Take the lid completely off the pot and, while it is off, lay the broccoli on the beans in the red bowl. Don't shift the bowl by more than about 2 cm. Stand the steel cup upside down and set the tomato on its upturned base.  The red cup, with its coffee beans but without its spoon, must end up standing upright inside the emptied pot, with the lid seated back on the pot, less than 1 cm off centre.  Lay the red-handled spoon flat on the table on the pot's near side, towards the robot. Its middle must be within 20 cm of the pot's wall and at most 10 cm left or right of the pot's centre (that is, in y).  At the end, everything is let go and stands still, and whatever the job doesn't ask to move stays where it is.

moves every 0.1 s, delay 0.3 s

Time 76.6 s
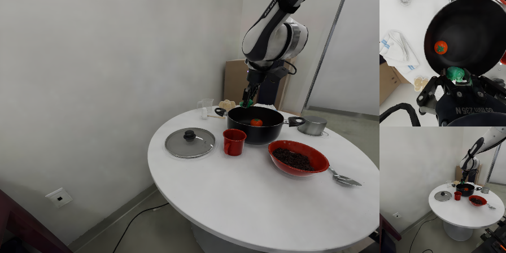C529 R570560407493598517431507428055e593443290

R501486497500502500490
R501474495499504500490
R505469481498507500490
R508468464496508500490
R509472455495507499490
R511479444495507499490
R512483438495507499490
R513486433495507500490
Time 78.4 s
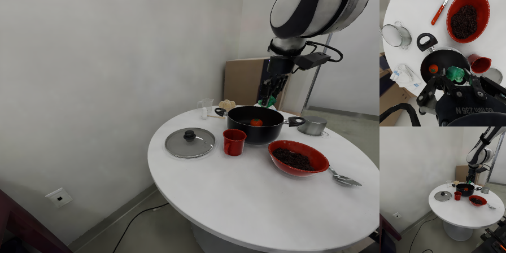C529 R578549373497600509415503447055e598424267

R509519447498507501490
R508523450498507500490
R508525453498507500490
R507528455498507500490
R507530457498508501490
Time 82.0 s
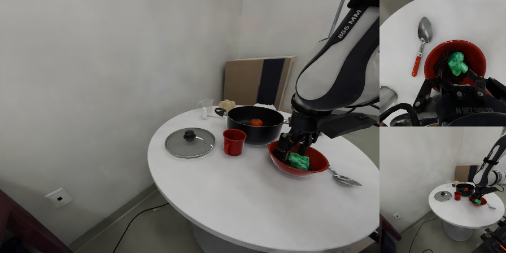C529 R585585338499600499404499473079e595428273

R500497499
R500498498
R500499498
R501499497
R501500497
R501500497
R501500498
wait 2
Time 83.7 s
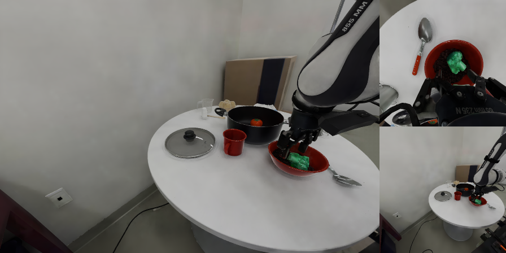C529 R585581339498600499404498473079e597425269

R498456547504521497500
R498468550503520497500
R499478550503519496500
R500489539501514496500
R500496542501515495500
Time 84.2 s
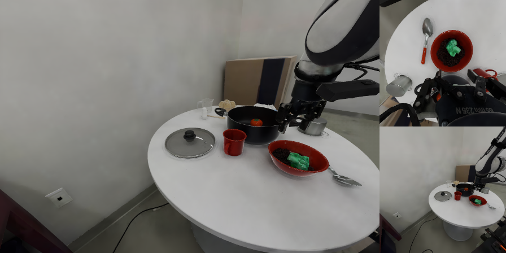C529 R585562350497600504401498490079e601421261

R500501547502517495500
R500503548502518495500
R500506553502518495500
R500509555502519495500
R500510558502519495500
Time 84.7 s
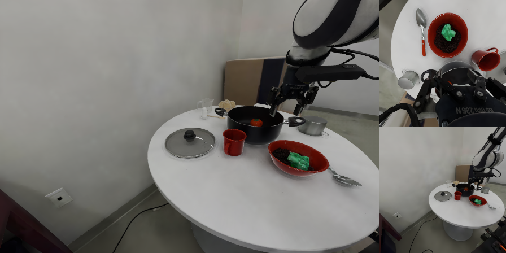C529 R584555363498600509400498509079e599422264

R499511560502519495500
R498512561502519495500
R496512562502520495500
R496513547502515496500
R496514545502515496500
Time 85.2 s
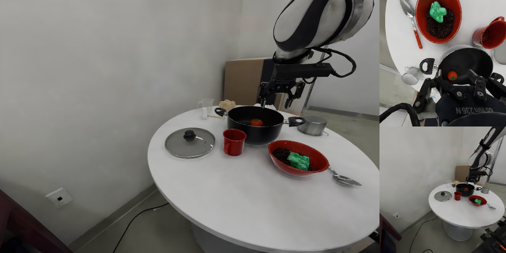C529 R585554380502599512405498530079e595428272

R496514542502516496500
R497513541502516496500
R497512537502514496500
R497517531501512496500
R497520524501510496500
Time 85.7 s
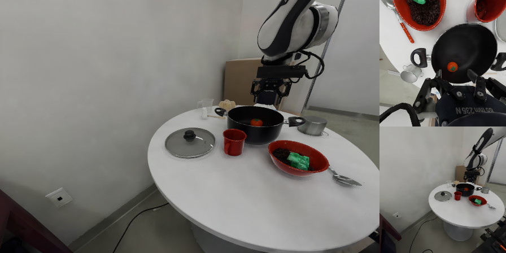C529 R584555394506599515412498547079e590435281

R497521520500508496500
R497521517500507497500
R497519515501507497500
R497518514501507497500
R497517514501506496500
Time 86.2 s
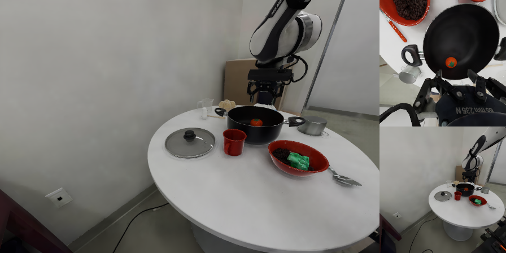C529 R584558401508598516417498556079e587440286

R497517514501506496500
R497515513501504497500
R497513511501503497500
R497511509500503497500
R498510508500502497500
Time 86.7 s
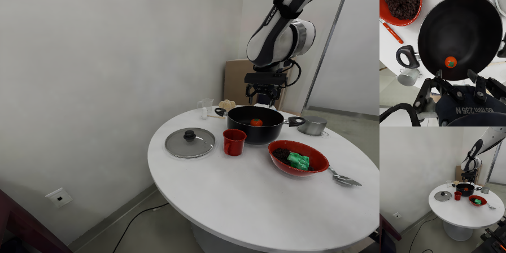C529 R584561403509598516420498560079e586443288

R498509508500502497500
R498510507500502497500
R498509506500502497500
R498507504
R499504502
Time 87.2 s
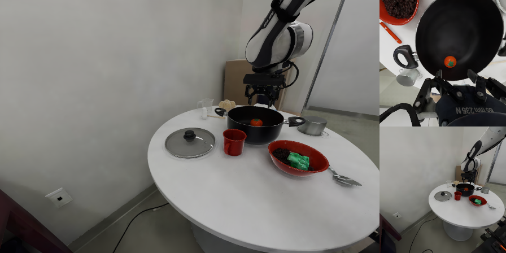C529 R584562404510598516421498561079e585444289

hold
R502498500
R502497499
R501498498
R500499498
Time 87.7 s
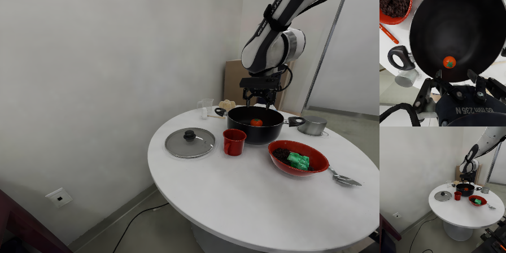C529 R583565406513598516422500562079e583447290

R500499497
R500499497
R500499497
R500499497
R500499497
R500499497
R500499497
R500499497
R500499498
R499499498
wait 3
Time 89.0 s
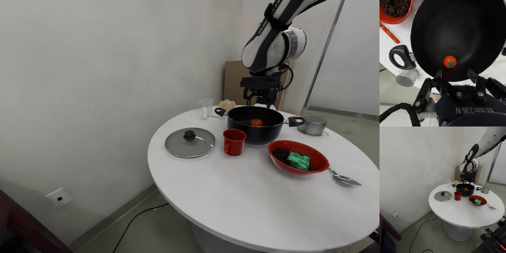C529 R584564405513598516422500563079e583447290

hold
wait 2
R502510503
R504519505
R506533508
R508545512
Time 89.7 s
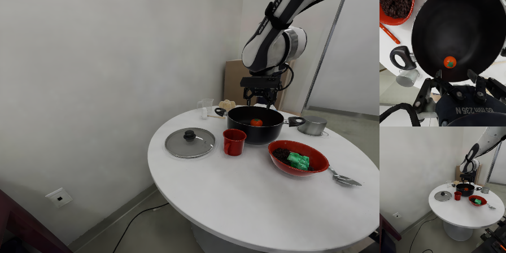C529 R583564405512598515422500563079e583447290

R506542514
R505545516
R503544519
R502541520
R502538521
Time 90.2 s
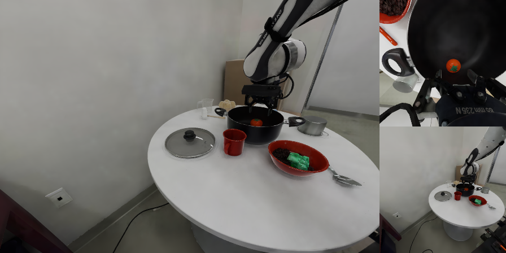C529 R586575404513598514422501563079e584451294

R501533520
R500528519
R499521517
R498515515
R497510514
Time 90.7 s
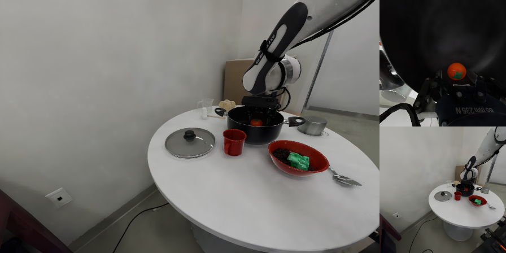C529 R588586406513598514422502563079e584458298

R497508513
R497508512
R498508511
R499508510501499500460
R500506508501500500460
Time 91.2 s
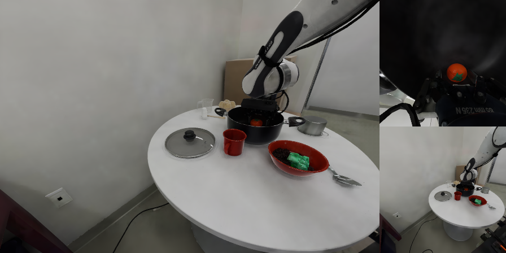C529 R588588407513598514422501563079e583461299

R500504505501500500460
R501501503501500500460
R501499500500500499460
R502500498500500499460
R502500498500500499460
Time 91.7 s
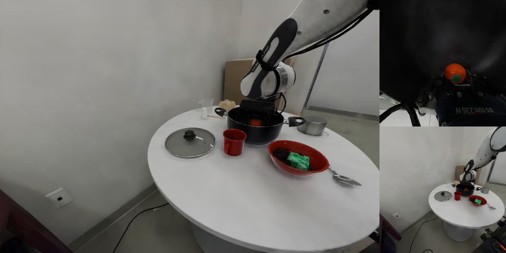C529 R587590410512598516422499562056e583463301

R502500498500500499460
R501500498
R501500498
R500500497
R500500497
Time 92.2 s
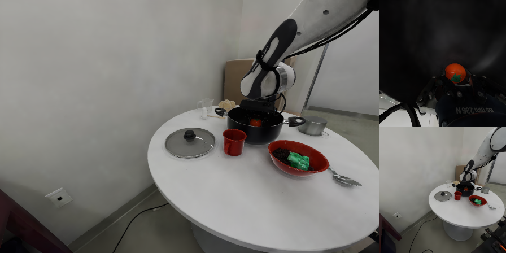C529 R587590410512598516422499562056e583463301

R499490496
R497480494
R495464492
R493449489
R493435486
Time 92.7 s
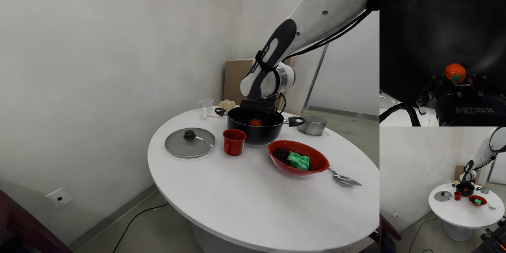C529 R588589410513598516422500562056e582462300

R495427483497501501490
R498429483497501501490
R500435483497501501490
R501456484497501501490
R502474484497501500490
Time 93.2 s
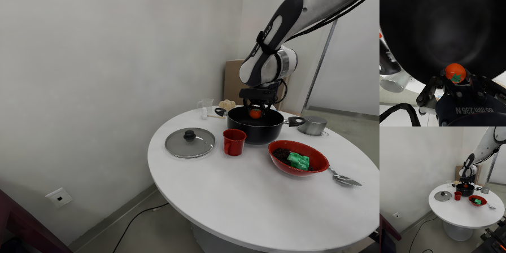C529 R585571411513597518421499562056e582455295

R502488486
R502494487
R501494489
R501493490
R501492492
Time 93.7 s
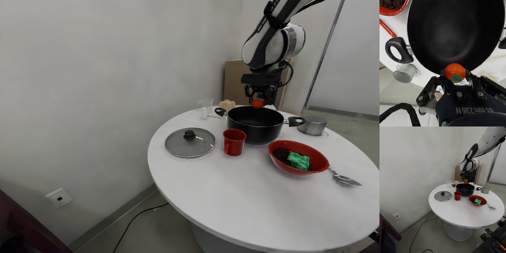C529 R585562410512598517422499562056e583448291

R500492494
R500494496
R499498497
R499501499
R499503500
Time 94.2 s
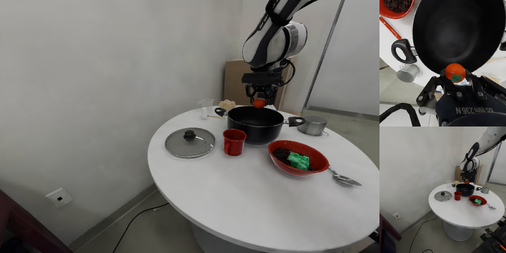C529 R586560408513598516422501562056e584446290

R499502502
R499502502
R499501503
R499501503
R499501503
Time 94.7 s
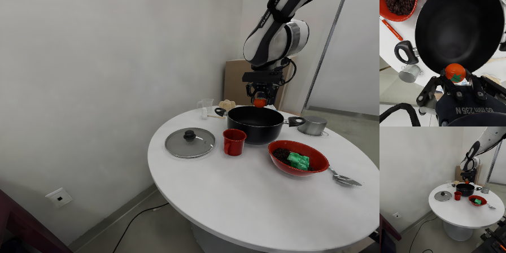C529 R585560406513598515422501562056e584445289

R500501503
R500501503
R500501503
R500501503
R500501503
R500501503
R500501503
R500501503
R503489503
R505477502
R519476497
R533479489
R536484484
R542491478
R543495475497498501490
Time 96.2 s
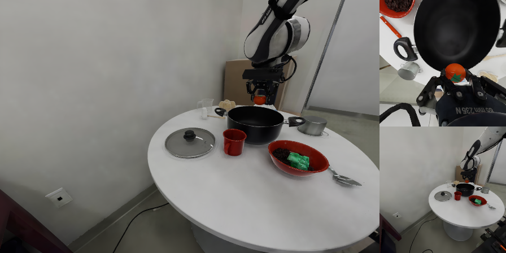C529 R588555409513598518422499563056e586444289

R544497474498498501490
R546497475
R546497475
R545497475499497501490
R544497474499497502490
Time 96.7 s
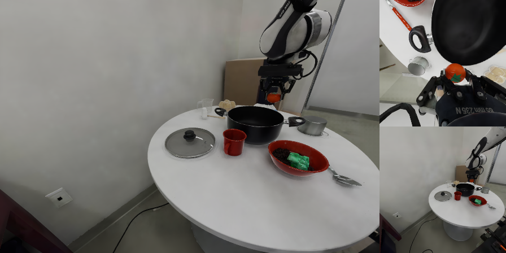C529 R605555406514598516423501564056e591441288

R544497475500497502490
R543497475500498502490
R543498475500498502490
R542498475500498503490
R537498477500498503490
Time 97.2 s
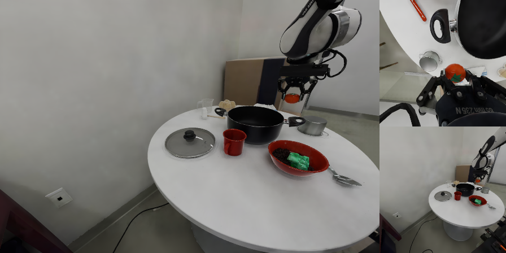C529 R624556401515598516423502564056e597438287

R537501478500498503490
R537503478500498503490
R535505480500498503490
R522515483500498502490
R510522488500498502490
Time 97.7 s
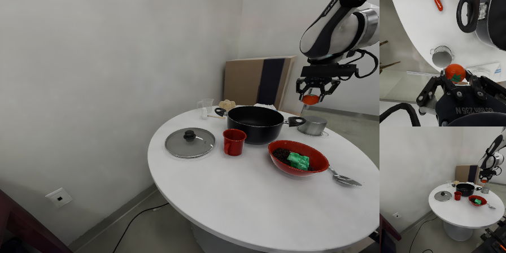C529 R641557396515598515423502564056e603437286

R499527492500498502490
R495528495
R496526496
R498521496
R500517497
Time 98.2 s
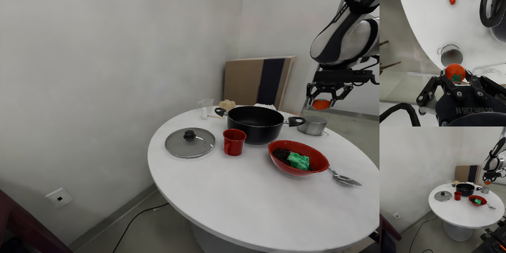C529 R647564393514598515423501564056e606439288

R500513497
R500511497
R500510498
R500510498
R500509498
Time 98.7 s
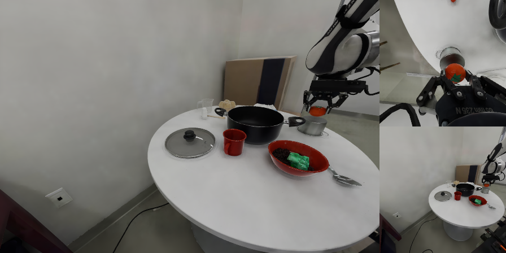C529 R646570392514598515423502564056e605442291

R500507498
R500504499
R500502499
hold
R500501499501498502524
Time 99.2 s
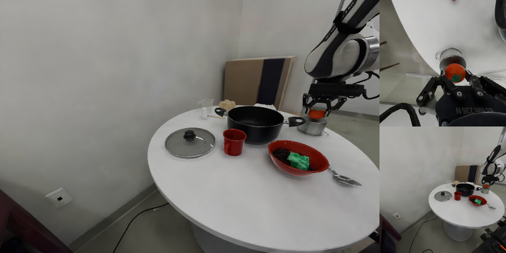C529 R646573392514598515423502564056e605443292

R500501499501498502524
R501501498501499501524
R501500498500499500517
R500501497500500500508
R499501497
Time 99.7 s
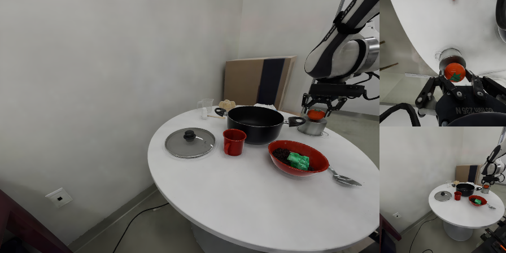C529 R646573392513598516422500563072e606443292

R499500498
hold
hold
hold
hold
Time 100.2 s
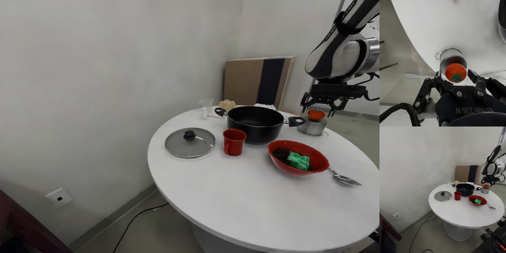C529 R646573392512598516422500562080e606443292

hold
hold
hold
hold
R501499499
R501499499
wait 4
R500489499
